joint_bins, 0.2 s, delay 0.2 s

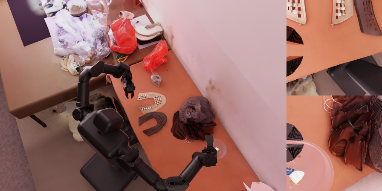R joints -158 -89 155 -88 -31 39 61, 457 -589 132, 39 15 -91, 64 -75 15, 6. L joints 48 150 22 -94 47 -19 -55, 412 178 71, -26 -21 -94, -77 64 7, 23. Camera -132 -471 1754, 34 30 -89, 66 -75 0

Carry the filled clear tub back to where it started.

117 116 140 126 137 130 127 3 128 128 128 128 128 128 128 66
